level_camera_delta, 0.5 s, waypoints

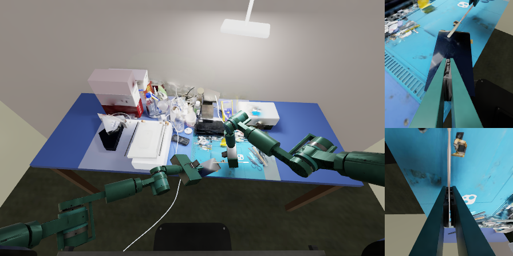R 222 816 412, 26 97 -1, 7 0 100, 3. L 41 829 377, 62 70 36, 51 -1 -86, 0. Base. Camera 857, 0 79 62, 100 0 0

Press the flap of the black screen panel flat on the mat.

R518503480500500500497 L500500500500500500500 B500500500
